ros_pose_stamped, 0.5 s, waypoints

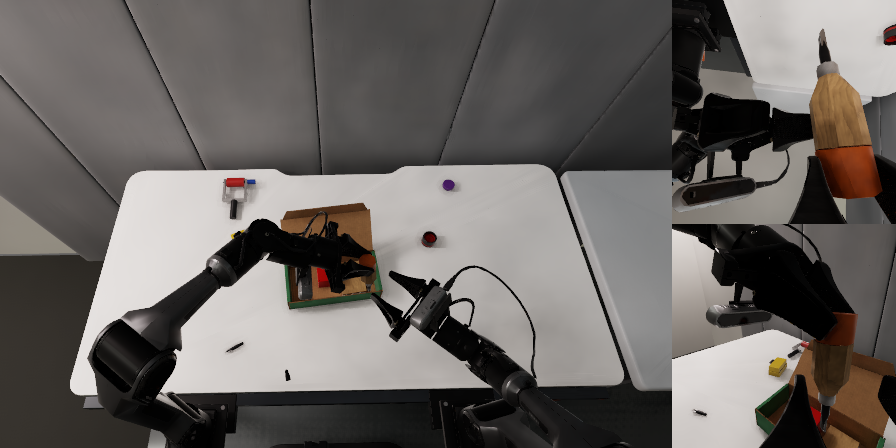R 233 -100 271, 64 77 -5, 76 -64 -5, 55. L 269 -58 304, 1 -86 -50, 99 8 -13, 32. Camera -46 5 1025, 49 -1 -87, 0 -100 1
right_pose: {position: {x: 0.2327, y: -0.0997, z: 0.2710}, orientation: {x: -0.662, y: -0.291, z: -0.619, w: 0.307}}
right_gripper: {position: 0.0552}
left_pose: {position: {x: 0.2689, y: -0.0584, z: 0.3041}, orientation: {x: 0.563, y: 0.660, z: -0.375, w: 0.327}}
left_gripper: {position: 0.0321}

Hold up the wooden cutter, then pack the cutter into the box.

right_pose: {position: {x: 0.2627, y: -0.0678, z: 0.2697}, orientation: {x: -0.670, y: -0.292, z: -0.610, w: 0.307}}
right_gripper: {position: 0.0562}
left_pose: {position: {x: 0.2689, y: -0.0583, z: 0.3043}, orientation: {x: 0.562, y: 0.660, z: -0.376, w: 0.326}}
left_gripper: {position: 0.0187}
